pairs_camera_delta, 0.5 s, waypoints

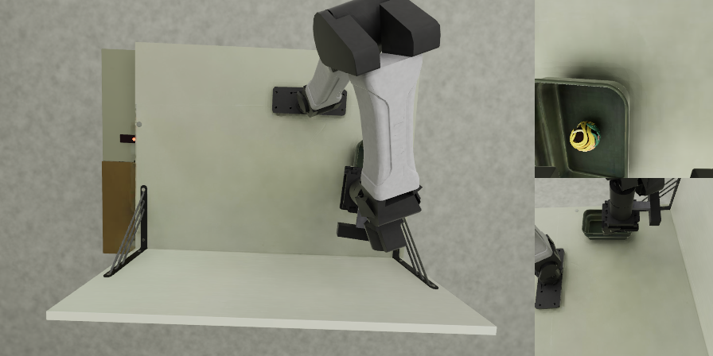R 227 -21 635, 18 -8 98, -98 -11 17, 32. Camera 717, 1 8 -100

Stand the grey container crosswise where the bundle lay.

position x=+6 y=-2 z=+53 rotation rx=+0.1 ry=-0.6 rz=+0.4 grip=+1
